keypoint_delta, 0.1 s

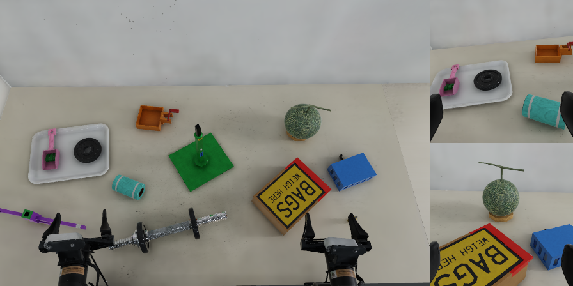R 295 849 189, 2 25 97, 100 -1 -2, 105. L -334 832 189, -14 29 95, 98 14 10, 104. Camera 1046, 0 90 43, 100 0 0

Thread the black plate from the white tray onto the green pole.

L488464541484505504488488494
